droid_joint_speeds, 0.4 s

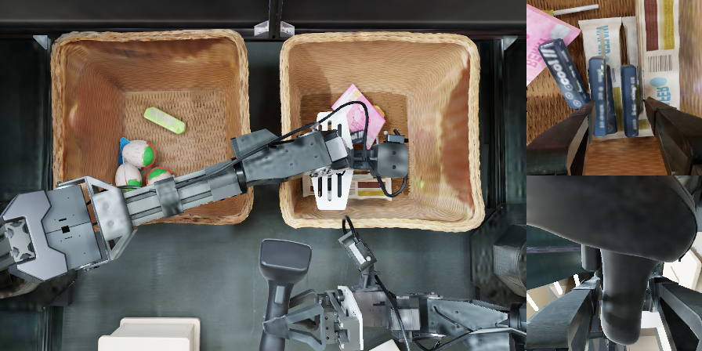R joints 8 -2 47 13 -45 82, -53 9 240, -1 100 -2, -1 -2 -100, 37. L joints 19 43 -34 -6 63 19, 169 -109 73, -1 -32 -95, -100 0 1, 39. Camera 115 20 801, 5 0 -100, 1 -100 0

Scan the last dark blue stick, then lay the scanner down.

[0.00, 0.00, 0.00, 0.00, 0.00, 0.00, 1.00, 0.07, -0.50, 0.22, 0.02, 0.07, 0.01, 0.30]
